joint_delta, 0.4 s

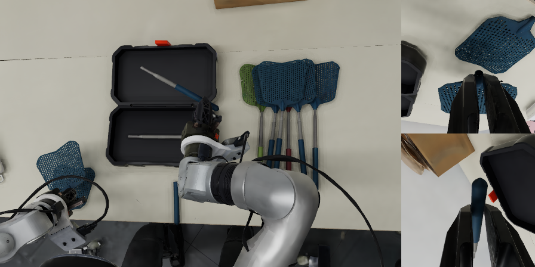R joints -113 -48 113 -25 -82 -27 66, 368 -76 156, 92 1 -40, -35 49 -80, 12. L joints -46 111 -62 -51 35 1 -53, 199 222 83, 35 13 -93, -43 90 -4, 8. Camera 145 -201 864, 22 17 -96, 2 -98 -17

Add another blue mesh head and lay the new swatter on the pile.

R500500500500500500500488 L381369597503489615362492
